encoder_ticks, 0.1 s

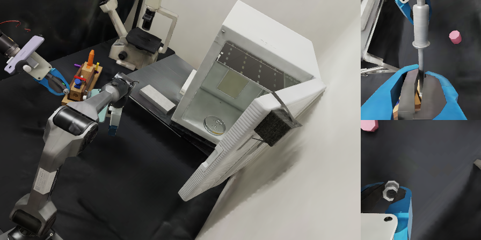R joints 14 111 -95 7 68 21, 437 -171 63, 20 14 -97, 80 55 24, 25. L joints 0 85 -62 -59 57 -95, 376 45 146, 40 -73 -56, -83 -3 -55, 5. Camera -174 -509 867, 74 13 -66, 47 -80 37
2206,3306,966,2125,2824,2283,25,2050,3013,1346,1379,2696,962,5

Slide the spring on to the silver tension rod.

2204,3243,1009,2162,2818,2223,8,2050,3013,1346,1379,2696,962,0
